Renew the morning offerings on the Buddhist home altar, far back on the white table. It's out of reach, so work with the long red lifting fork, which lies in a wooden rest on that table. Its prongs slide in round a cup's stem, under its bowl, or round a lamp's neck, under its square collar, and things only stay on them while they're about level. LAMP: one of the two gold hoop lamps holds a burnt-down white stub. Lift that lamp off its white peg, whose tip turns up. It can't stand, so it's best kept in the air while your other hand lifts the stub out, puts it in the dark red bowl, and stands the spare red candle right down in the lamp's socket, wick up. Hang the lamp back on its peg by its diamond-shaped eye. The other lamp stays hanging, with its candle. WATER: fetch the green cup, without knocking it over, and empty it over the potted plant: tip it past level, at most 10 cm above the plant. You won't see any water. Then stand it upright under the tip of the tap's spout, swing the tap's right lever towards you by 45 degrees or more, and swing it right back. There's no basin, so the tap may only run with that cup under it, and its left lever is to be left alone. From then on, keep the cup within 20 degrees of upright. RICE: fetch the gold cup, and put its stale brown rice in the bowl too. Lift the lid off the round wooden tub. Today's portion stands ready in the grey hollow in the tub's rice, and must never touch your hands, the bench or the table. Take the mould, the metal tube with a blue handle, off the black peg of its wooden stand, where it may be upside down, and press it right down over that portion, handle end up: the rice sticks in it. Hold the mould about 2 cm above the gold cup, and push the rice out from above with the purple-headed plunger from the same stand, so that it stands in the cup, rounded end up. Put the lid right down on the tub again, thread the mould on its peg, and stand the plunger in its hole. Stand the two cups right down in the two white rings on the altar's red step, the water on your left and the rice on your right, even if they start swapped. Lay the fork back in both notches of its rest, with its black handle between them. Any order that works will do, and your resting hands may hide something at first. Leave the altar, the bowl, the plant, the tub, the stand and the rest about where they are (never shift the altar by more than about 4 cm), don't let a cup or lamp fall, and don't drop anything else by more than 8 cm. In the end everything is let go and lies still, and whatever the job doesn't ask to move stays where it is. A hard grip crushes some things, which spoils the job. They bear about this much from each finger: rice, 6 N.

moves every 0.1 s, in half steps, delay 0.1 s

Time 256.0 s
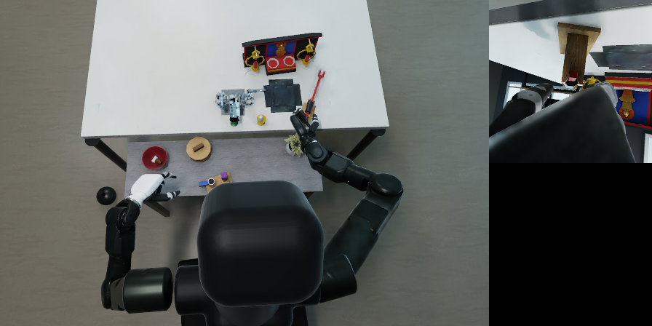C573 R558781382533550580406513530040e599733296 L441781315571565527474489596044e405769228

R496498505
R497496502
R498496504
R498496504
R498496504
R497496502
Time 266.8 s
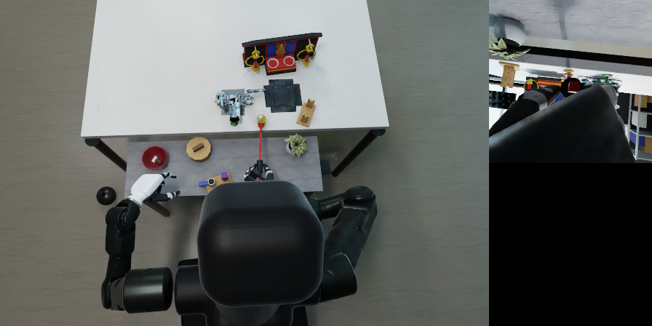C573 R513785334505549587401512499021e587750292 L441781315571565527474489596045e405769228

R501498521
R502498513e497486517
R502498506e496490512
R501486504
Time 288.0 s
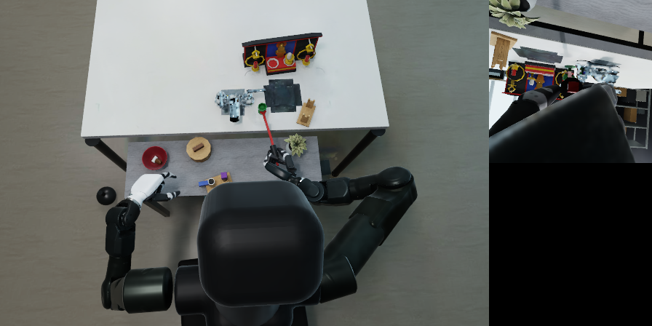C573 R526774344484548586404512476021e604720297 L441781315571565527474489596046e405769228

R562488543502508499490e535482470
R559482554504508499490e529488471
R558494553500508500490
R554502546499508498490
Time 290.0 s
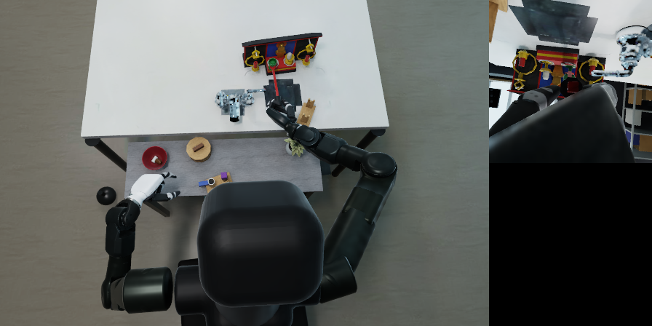C573 R529769389497549587401513490021e591721308 L441781315571565527474489596046e405769228

R490494518
R493496514
R496500512
R500504512
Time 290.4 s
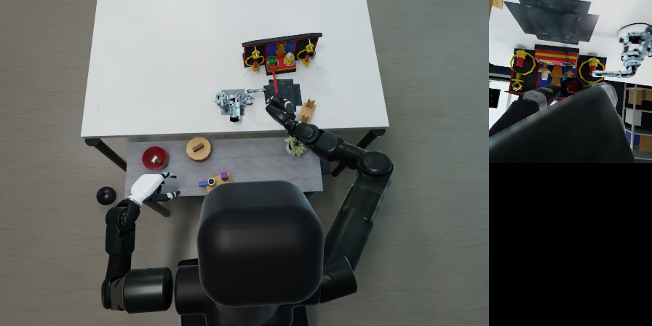C573 R529770392497549587401513490021e589721309 L441781315571565527474489596046e405769228

R499508510
R500504507
R498500504
R495496503
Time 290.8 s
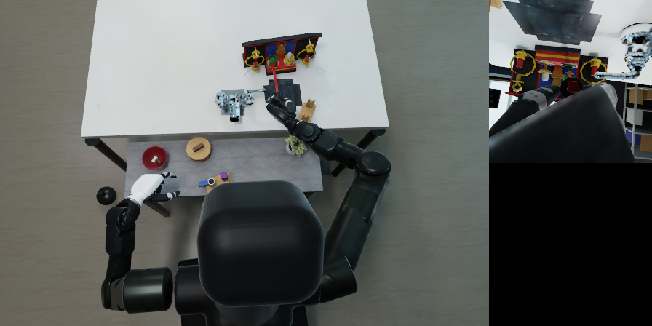C573 R529771393497549587401512490021e588722309 L441781315571565527474489596046e405769228

R495496503
R497496502
R497496502
R498498501
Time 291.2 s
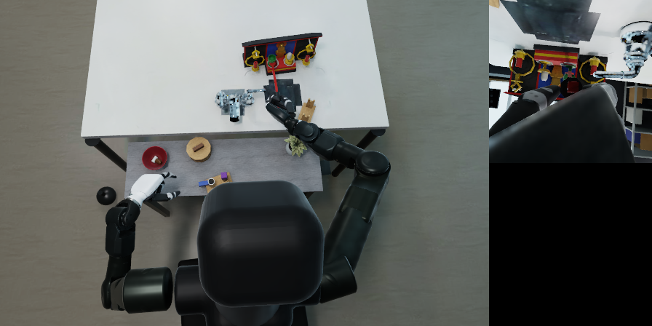C573 R529770393497548587401512490021e588722309 L441781315571565527474489596046e405769228

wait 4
R507500503
R510502505
R512506507
R512508507
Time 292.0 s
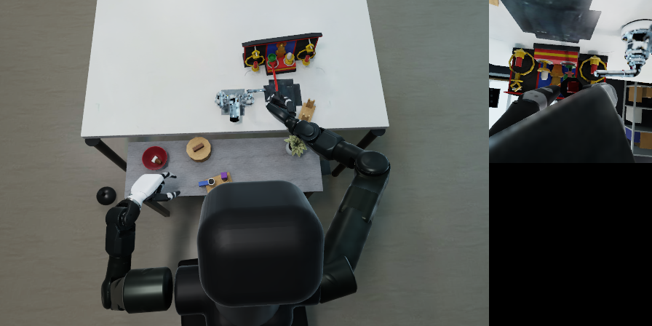C573 R530770394496548588401512490021e588722309 L441781315571565527474489596046e405769228

R509510506
R506510506
R502514503
R500516500
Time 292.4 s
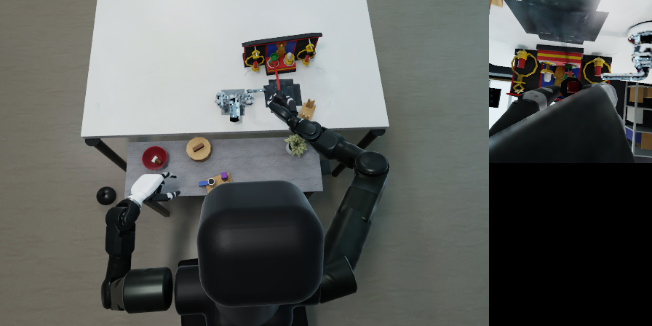C573 R532772395497548588401512490021e587723309 L441781315571565527474489596046e405769228

R498518494
R498518489
R502514484
R504510481e515514486
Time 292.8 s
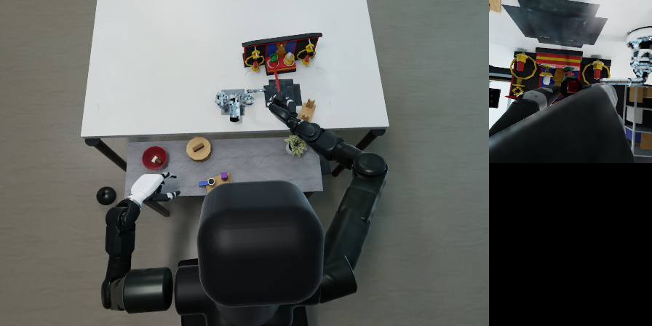C573 R531774394496548588401511490021e587725309 L441781315571565527474489596046e405769228

R505508478e518514484
R512516475
R514516474
R511508476
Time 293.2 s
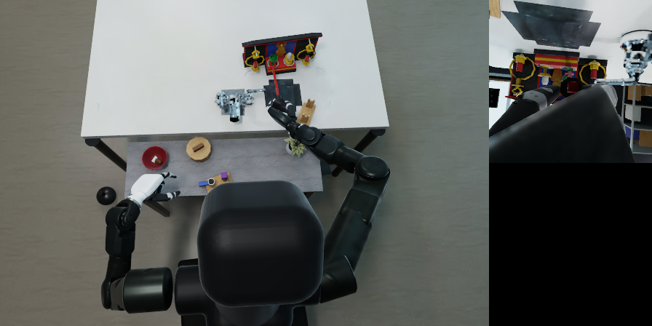C573 R530774391495547588401510489021e590726307 L441781315571565527474489596046e405769228

R510506472
R511506469
R510506472
R511506481
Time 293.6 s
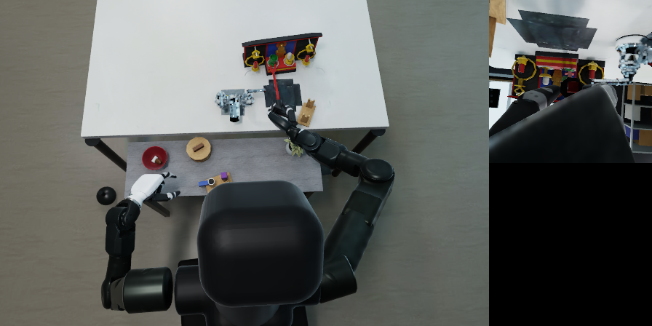C573 R531774386495547588401510489020e592726305 L441781315571565527474489596046e405769228

R510506486
R509506485
R509506480
R509506480
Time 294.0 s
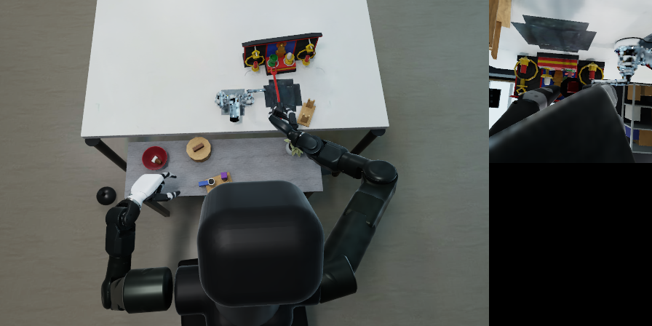C573 R531773383495547588401510489020e594726304 L441781315571565527474489596046e405769228

R510506482
R508506487
R507506493
R508506497
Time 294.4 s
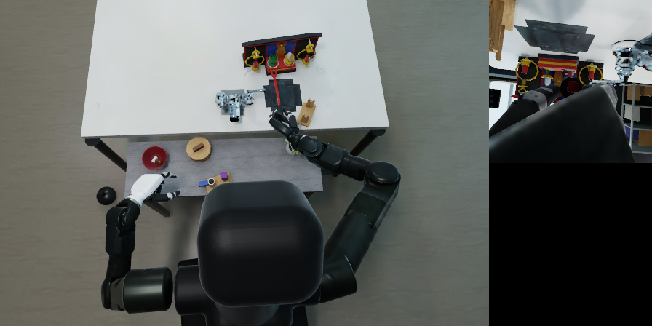C573 R531773381495547588401510489020e595726303 L441781315571565527474489596046e405769228

R506506498
R505506497
R503504498
hold
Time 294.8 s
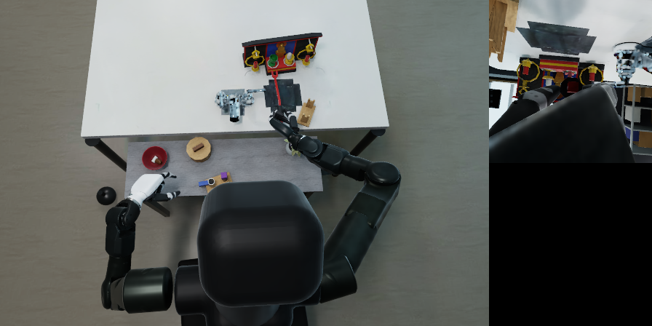C573 R532774381496548588401511489020e595726303 L441781315571565527474489596046e405769228

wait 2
R500500514
R498498530497500499490
R496498534
R487490532
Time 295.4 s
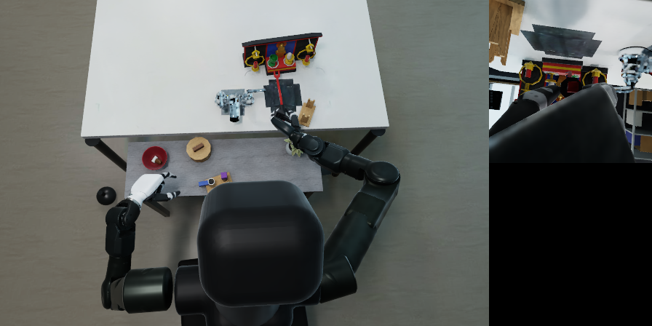C573 R534775384497549587401513490020e594726304 L441781315571565527474489596046e405769228

R487492528
R489494527
R489496527
R489494527
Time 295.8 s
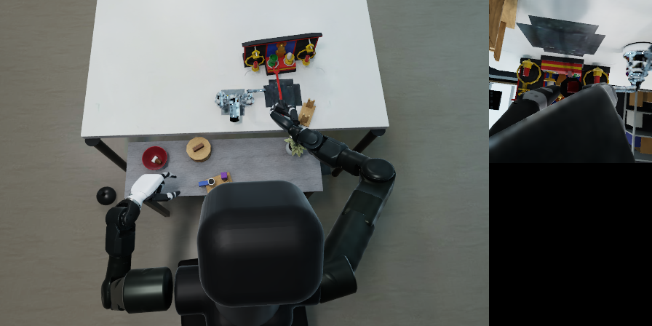C573 R533775389498550587401513490020e591726306 L441781315571565527474489596046e405769228

R488492525
R488492522
R488494522
R488494522
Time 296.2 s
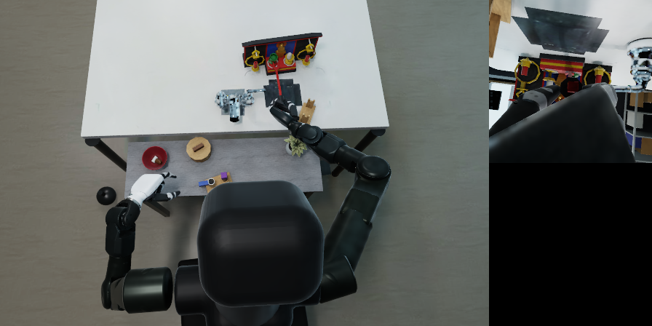C573 R533775393498549587401513490020e589726307 L441781315571565527474489596046e405769228

R489494517
R491494508
R492494505
R492486505
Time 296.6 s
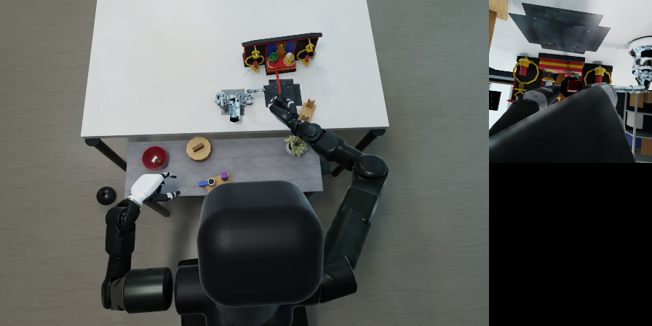C573 R533775394498550587401513490020e588726308 L441781315571565527474489596046e405769228

R494480506
R494474506
R494470506
R497476507
R499484506
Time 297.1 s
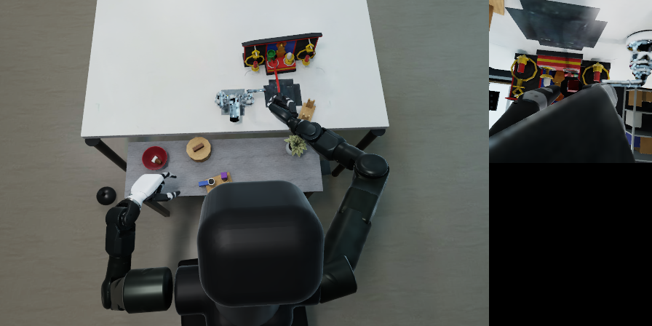C573 R531773394496550587401512489020e588725308 L441781315571565527474489596046e405769228

R501490504
R498490504
R498492504
R498492504
R498494504
R498494504
R499494503
R498496501
R498496501
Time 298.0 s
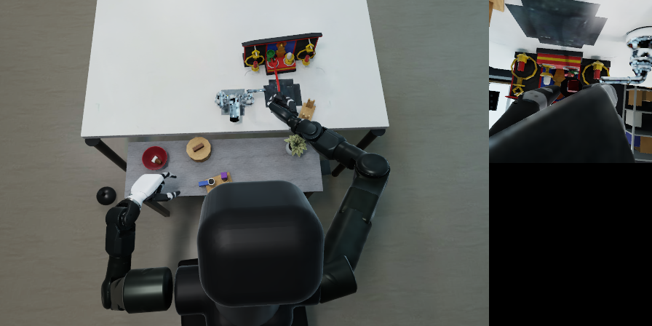C573 R531772394496550587401512489020e588724308 L441781315571565527474489596046e405769228

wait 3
R499506498
R499516496
R501518490
R505518485502500499490
R507518474
R505518463
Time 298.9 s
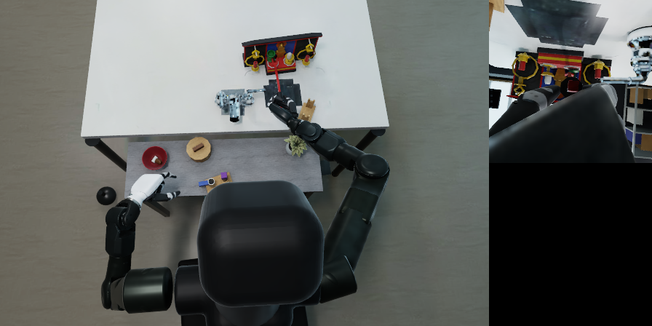C573 R531772393496547588401512490020e589725307 L441781315571565527474489596046e405769228

R507518455
R507518448
R506518446495500496490
R507520452495500496490
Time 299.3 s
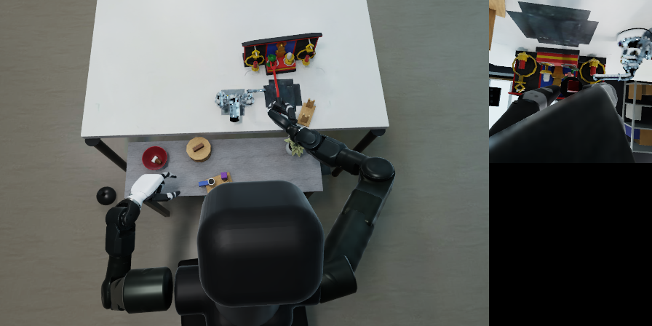C573 R530772386496547588401511490020e592725305 L441781315571565527474489596046e405769228

R506518462
R507518471
R507518488
R503516501
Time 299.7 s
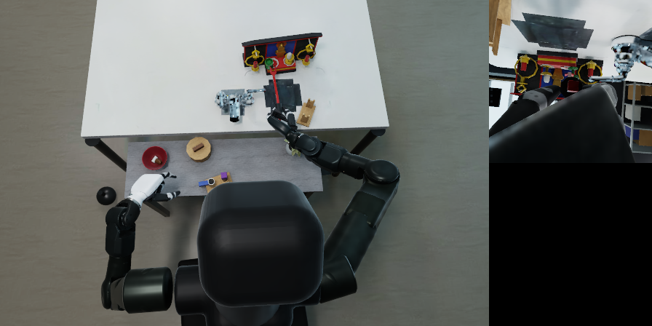C573 R530771382496547588401511490020e594725304 L441781315571565527474489596046e405769228

R502514506
R497514507
R494512506497498499490
R494512506
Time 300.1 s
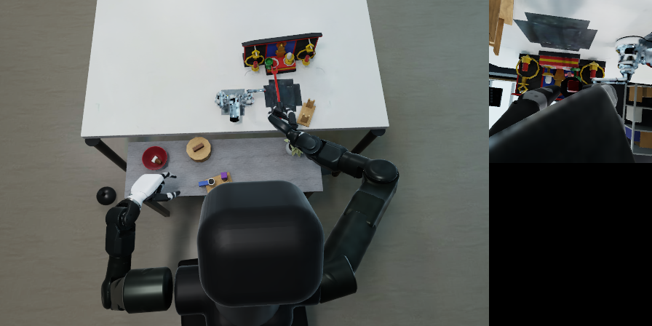C573 R531772384497547588401512490020e594725304 L441781315571565527474489596046e405769228

R497512499
R498512497
R498512494
R498512494
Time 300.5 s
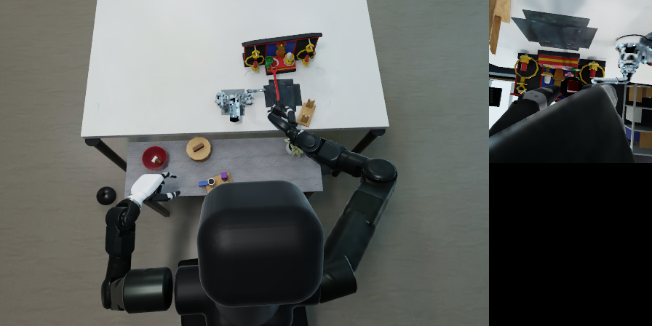C573 R530772385497547588401512490020e593725305 L441781315571565527474489596046e405769228

R498512494
R500512493
R500512493
R501508494
R501506497
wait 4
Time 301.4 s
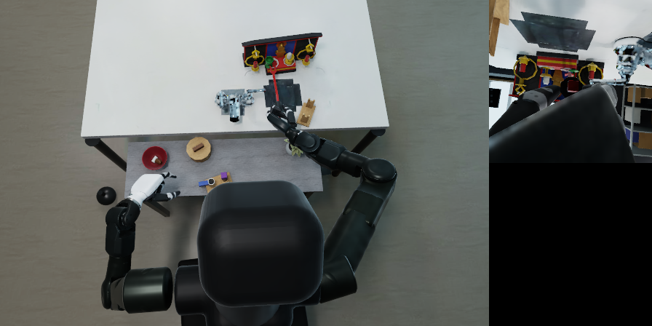C573 R530773385496548588401512489020e593725305 L441781315571565527474489596046e405769228

hold
R495506492
R491512482499500498490
R487512477
R484508479
R491500497
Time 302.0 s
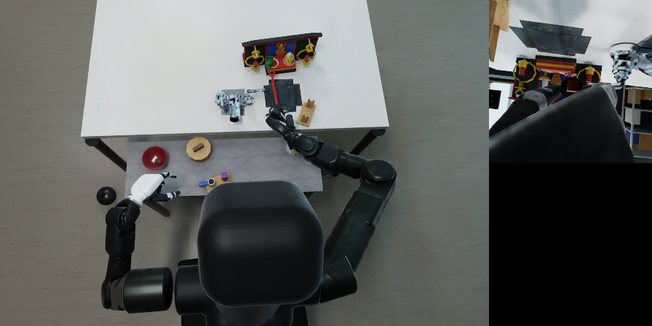C573 R528775382496549587401512489020e593726305 L441781315571565527474489596046e405769228

R494498509
R495494515500500500490
R497494514
R497492517
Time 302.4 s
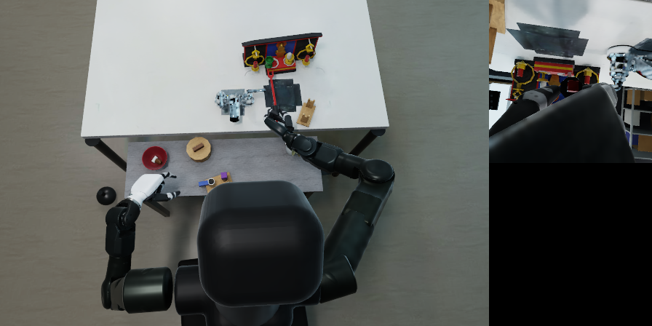C573 R528775383496549587401512489020e592727305 L441781315571565527474489596046e405769228

R498494518
R499494520
R497494514
R497494507
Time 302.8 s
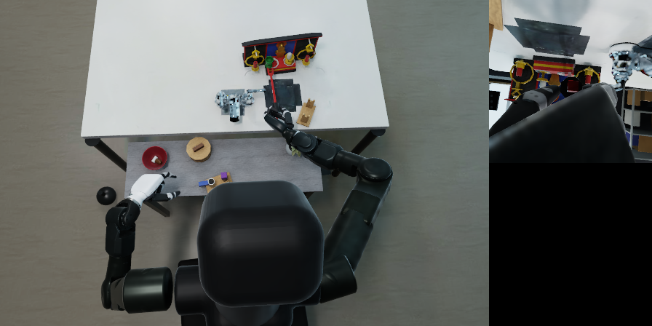C573 R528775386497549587401512489020e591726306 L441781315571565527474489596046e405769228

R497494502
R498494504
R498494504
R498496504
R499496503
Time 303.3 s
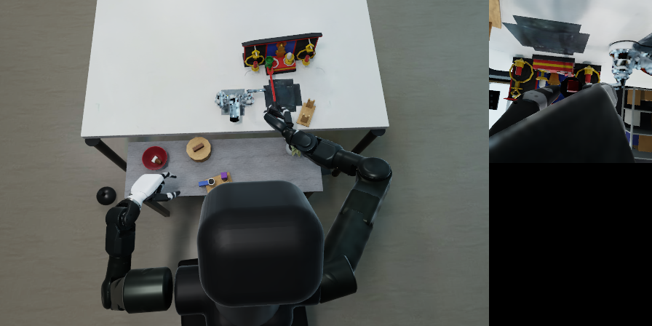C573 R527775386496549587401512489020e590726306 L441781315571565527474489596046e405769228

hold
hold
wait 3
R501500504
R501500509
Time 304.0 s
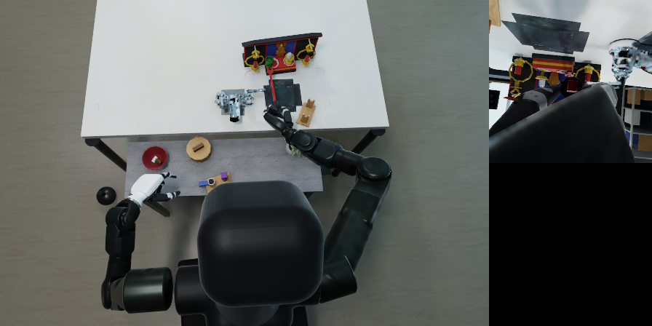C573 R527774386496549587401512489020e590726307 L441781315571565527474489596046e405769228

R502500513
R497500514
R496500512
R496498512
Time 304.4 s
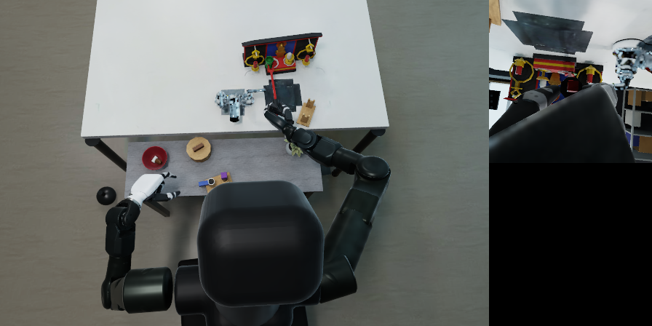C573 R528775389497549587401513489020e589726307 L441781315571565527474489596046e405769228

R495498508
R498498504
R496498501
hold
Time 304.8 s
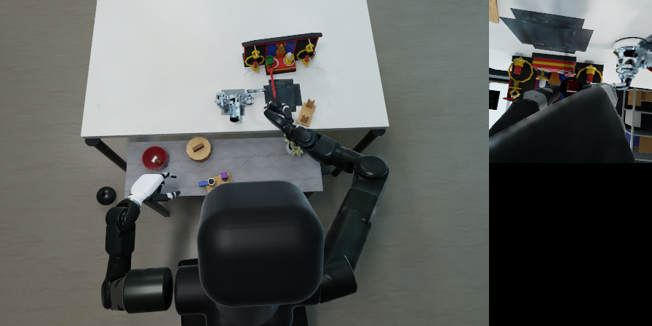C573 R527775389497549587401513489020e588726308 L441781315571565527474489596046e405769228

hold
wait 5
R500500507
R499500513
R497498517
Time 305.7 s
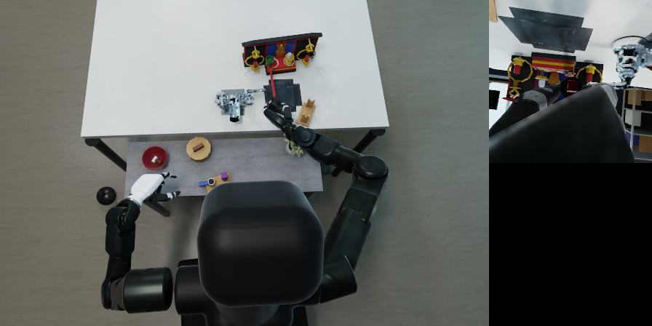C573 R528775391497549587401513490020e587726308 L441781315571565527474489596046e405769228

R495494518
R495494510
R498494504
R500492500
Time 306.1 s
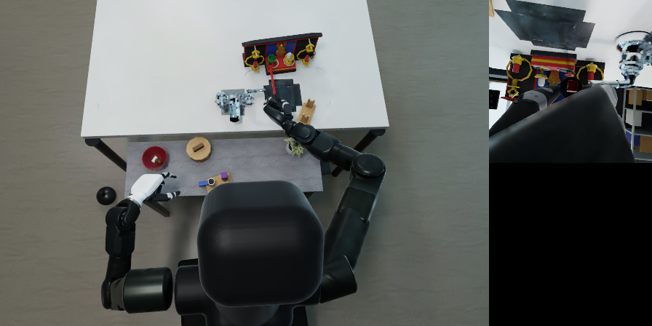C573 R527774393497549587401512490020e586726309 L441781315571565527474489596046e405769228

R502488499
R502486499
R504486499
R507488500
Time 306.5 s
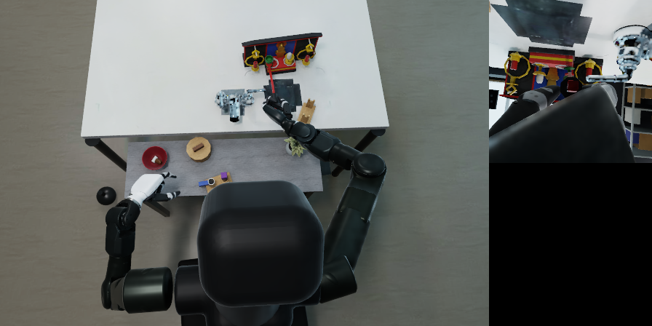C573 R526772393496549587401511489020e586725309 L441781315571565527474489596046e405769228

R507486500
R506490501
R506496501
R504500499
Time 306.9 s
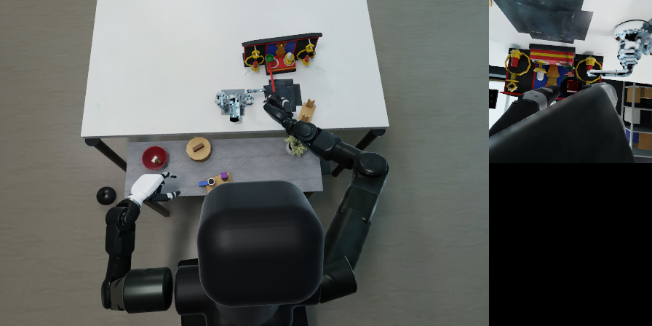C573 R527770393496549587401511489020e587724309 L441781315571565527474489596046e405769228

R504502499
R504502499
R504502499
hold
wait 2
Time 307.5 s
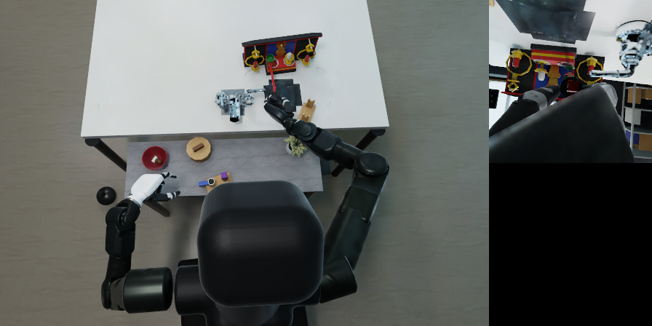C573 R527770393496549587401512489020e587724309 L441781315571565527474489596046e405769228

hold
R504500502
R509500503
R513502506
R516504506
R514506507
R510508508
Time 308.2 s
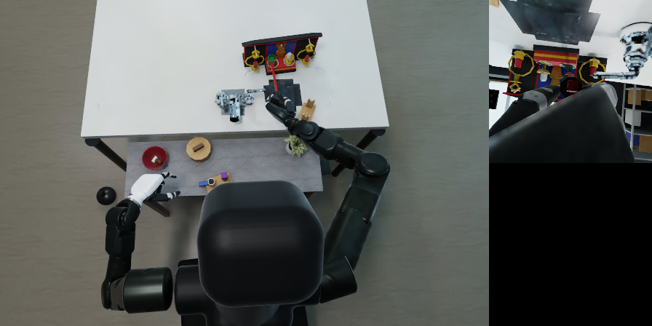C573 R529770394496549587401512489020e588724309 L441781315571565527474489596046e405769228

R506506506
R501504502
hold
hold
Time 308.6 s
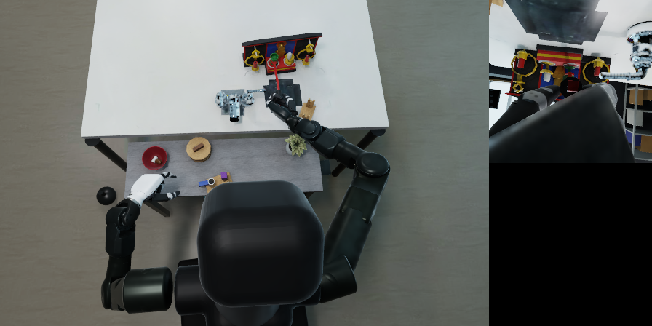C573 R531771395497549587401512490020e588724309 L441781315571565527474489596047e405769228

hold
hold
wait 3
R500504500
R500508500
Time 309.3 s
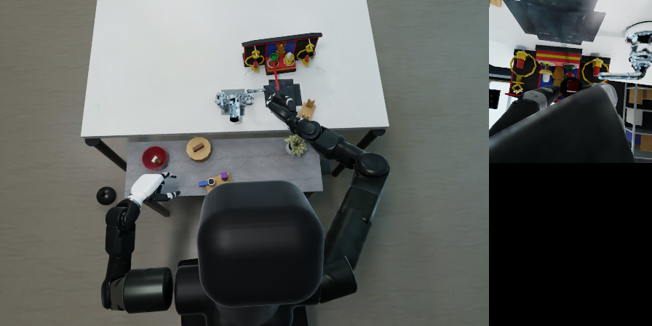C573 R531771395496549587401512489020e588724309 L441781315571565527474489596047e405769228

R501510502
R501510502
R501512502
R500512500
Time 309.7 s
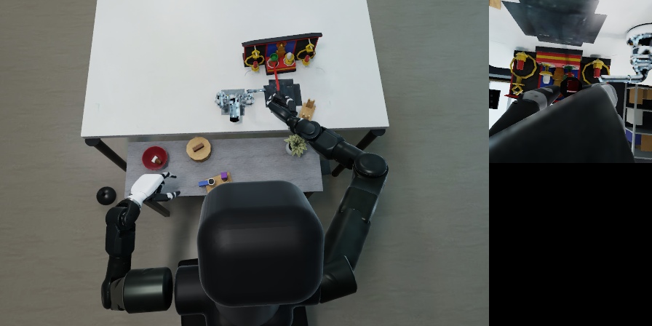C573 R531772395496549587401512489020e587725309 L441781315571565527474489596047e405769228

R499512498
R499512498
R499512498
R499512498
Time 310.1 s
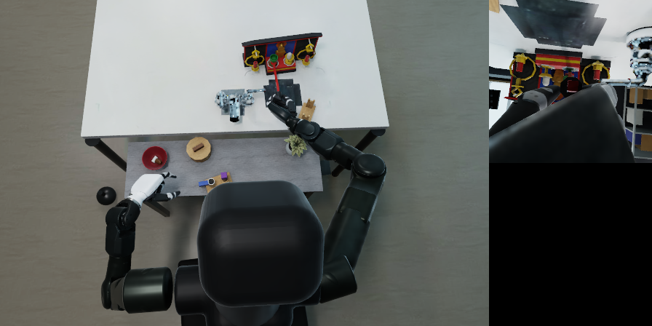C573 R531774395497549587401512490020e586726309 L441781315571565527474489596047e405769228

R499508498
R499506498
hold
hold
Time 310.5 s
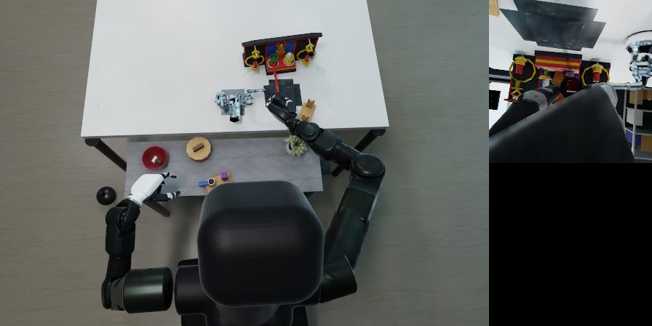C573 R531775395496549587401512489020e586727308 L441781315571565527474489596047e405769228

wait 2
R505500492
R508500487
R509502477
R512502475
R509502470
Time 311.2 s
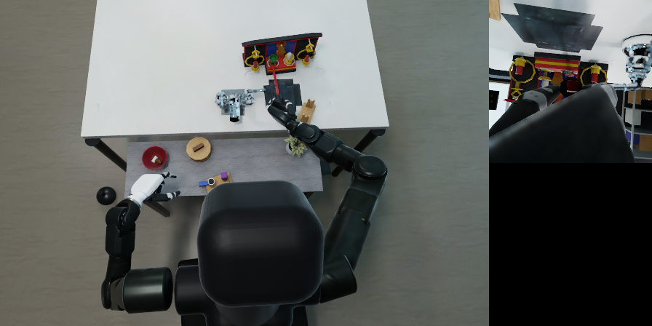C573 R531775392495549587401511488020e588727307 L441781315571565527474489596047e405769228

R510500467
R511500466
R515500471
R514502477
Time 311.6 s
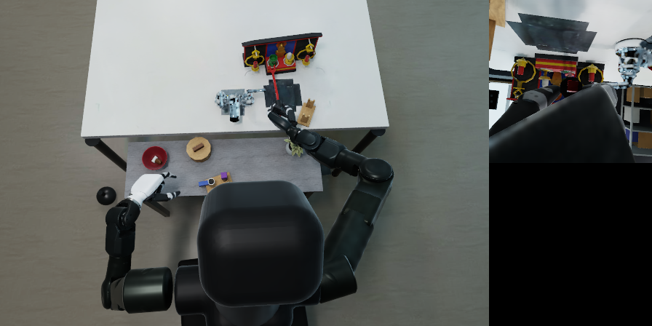C573 R531775386495548587401511488020e592727305 L441781315571565527474489596047e405769228

R512502485e516506487
R510500486
R511504483
R510504482
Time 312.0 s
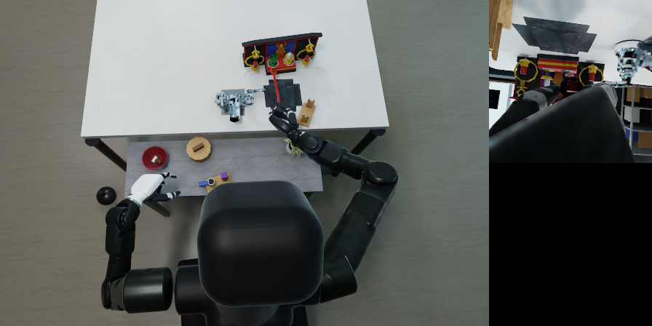C573 R531774383495548587401511488020e594727303 L441781315571565527474489596047e405769228

R509500485
R508500487
R507500493
R508502497
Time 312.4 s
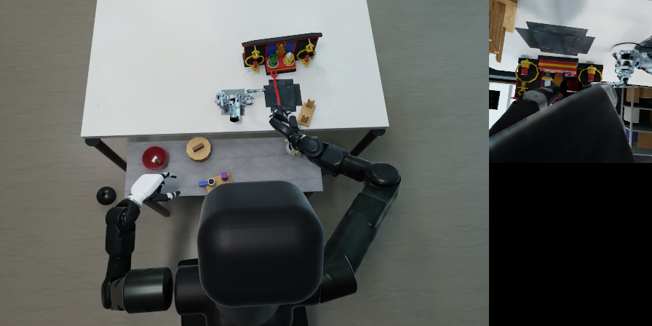C573 R532774381495548587401511488020e596727302 L441781315571565527474489596047e405769228

R506502498
R506502498
R506502498
R504502499
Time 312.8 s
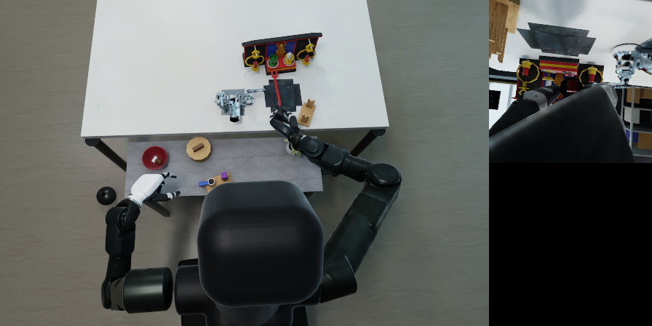C573 R532774381496549587401511489020e596726302 L441781315571565527474489596047e405769228

hold
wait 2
R523482509500512500490
R546464520500522500490
R565462527501528502490
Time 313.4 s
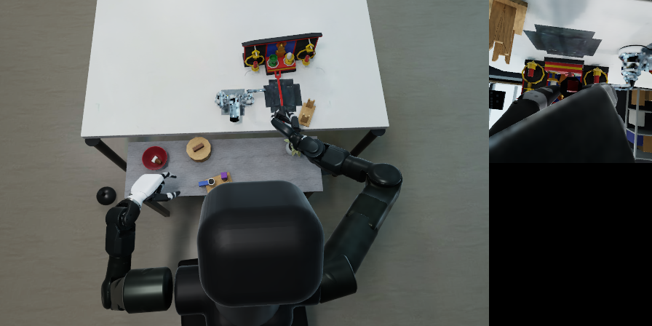C573 R536773382503550587401512496020e597726301 L441781315571565527474489596047e405769228

R572468530503530501490
R560482523502526499490
R556498521499526498490
R560510523497530499490
